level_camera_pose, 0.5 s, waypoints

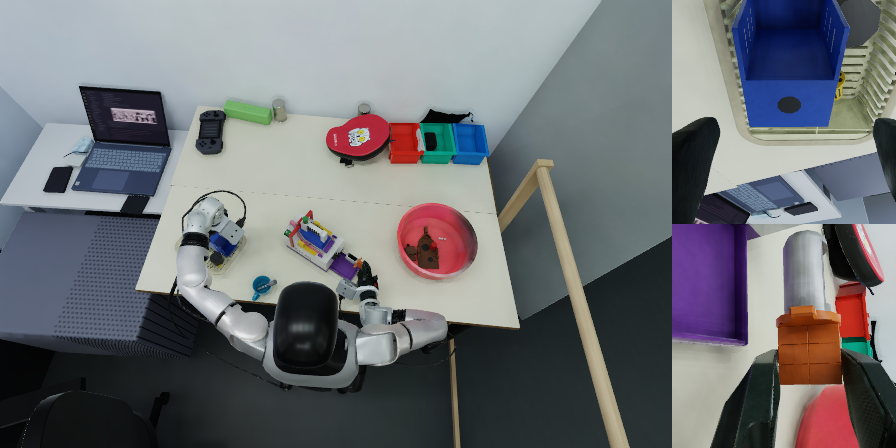R 103 1022 392, -7 30 95, 24 -92 31, 29. L -345 946 476, -22 97 13, -49 1 -87, 73. Camera 1083, 2 88 47, 100 -2 0
R526755348493530595524408531029 L414736369478597513451501413073

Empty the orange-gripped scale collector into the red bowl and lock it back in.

R520760347489529595524408531016 L414736369480597513451501413073
